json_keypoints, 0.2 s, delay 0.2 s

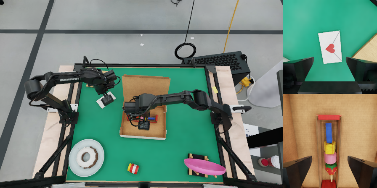R -11 -2 59, 0 0 -100, -100 6 0, 67. L 115 250 80, 0 0 -100, 83 55 0, 77. Camera -284 9 1012, 40 1 -91, 1 -100 -1
{"right": {"points": [-11.3, -2.1, 178.6, 32.4, -4.6, 58.6, -54.5, 0.6, 58.5]}, "left": {"points": [115.1, 249.9, 199.6, 155.5, 276.8, 79.6, 74.4, 223.1, 79.7]}}

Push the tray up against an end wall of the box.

{"right": {"points": [-11.3, -2.1, 178.7, 32.9, -4.6, 58.8, -55.1, 0.5, 58.6]}, "left": {"points": [117.3, 250.6, 188.2, 156.6, 279.4, 68.2, 77.9, 222.0, 68.3]}}
